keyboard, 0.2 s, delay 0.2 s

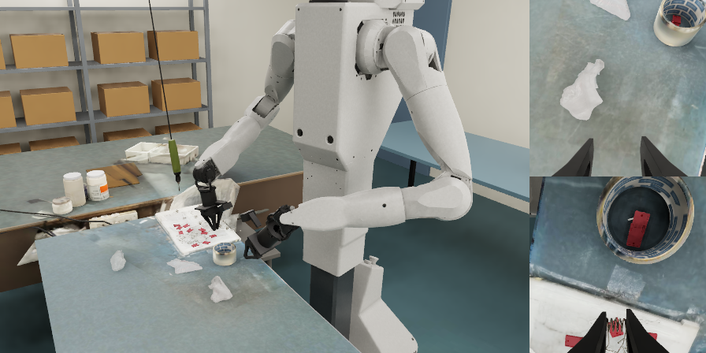R -187 781 1585, 18 98 -13, -68 3 -73, 15. L -45 722 1282, -52 75 42, 64 1 77, 34. Base. Head -55 55. Camera 882, 0 34 94, 100 0 0

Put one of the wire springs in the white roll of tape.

R> d18 f1 s21 k2 l2 x15
